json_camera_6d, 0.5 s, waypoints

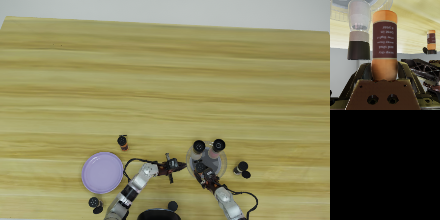R 146 251 1059, -46 -48 74, -86 45 -24, 37. L 84 238 1072, 91 -5 42, -25 -86 44, 0. Camera 1218, 2 -44 -90
{"right": {"position": [0.146, 0.251, 1.059], "rotation": [0.224, 0.749, 0.624, -0.859, 0.454, -0.237], "gripper": 0.037}, "left": {"position": [0.084, 0.238, 1.072], "rotation": [-0.341, 0.508, 0.791, -0.251, -0.860, 0.444], "gripper": 0.000}}

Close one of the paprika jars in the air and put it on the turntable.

{"right": {"position": [0.144, 0.247, 1.056], "rotation": [0.208, 0.742, 0.638, -0.859, 0.450, -0.243], "gripper": 0.000}, "left": {"position": [0.086, 0.239, 1.072], "rotation": [-0.344, 0.502, 0.793, -0.245, -0.864, 0.440], "gripper": 0.000}}
